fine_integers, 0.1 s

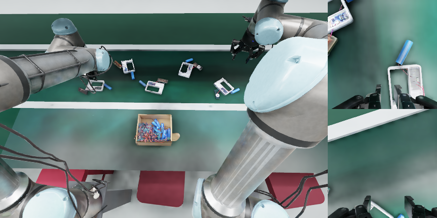R 663 -355 117, 0 0 -100, -29 -96 0, 60. L 593 381 35, 0 1 -100, -99 11 0, 25. Camera 79 -25 766, 42 4 -91, 5 -100 -2
66294,-35527,11685,31084,-4529,-24,5974,59330,38057,3452,-20902,23390,53,2518

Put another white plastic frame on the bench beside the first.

66293,-35527,11685,31081,-4528,-25,5988,63962,31356,6134,-15735,27116,22,2531
